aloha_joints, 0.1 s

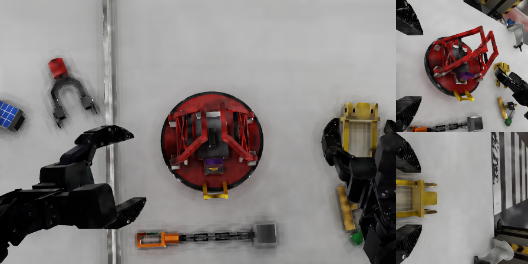R joints 9 -18 12 -89 -26 12 -18, 466 -289 28, 83 -10 -55, -12 -99 0, 79. L joints -17 54 -50 -111 2 17 -27, 402 90 127, 36 -64 -68, -92 -11 -38, 91. Camera 203 11 1071, 25 -2 -97, -8 -100 0
[-0.291, 0.934, -0.865, -1.930, 0.027, 0.289, -0.468, 0.91, 0.154, -0.321, 0.213, -1.548, -0.457, 0.218, -0.311, 0.80]

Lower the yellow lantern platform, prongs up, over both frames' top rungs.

[-0.291, 0.934, -0.865, -1.930, 0.027, 0.289, -0.468, 0.92, 0.108, -0.314, 0.224, -1.483, -0.456, 0.203, -0.297, 0.80]
